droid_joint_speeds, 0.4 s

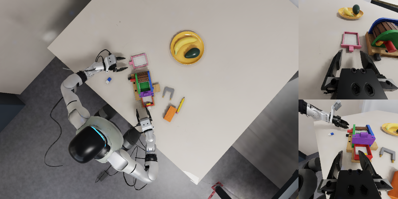R joints -11 -63 52 -20 46 -10 16, 231 -38 79, 44 86 -26, 89 -45 -1, 45. L joints -20 66 -50 23 -67 -15 -24, 350 220 37, 79 -47 -39, -51 -86 1, 50. Camera 266 -65 1327, 3 3 -100, 71 -70 0

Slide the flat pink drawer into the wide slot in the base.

[0.00, 0.00, 0.00, 0.00, 0.00, 0.00, 0.00, 0.45, -0.20, -0.41, -0.07, 0.47, 0.17, -0.03, -0.04, 0.60]
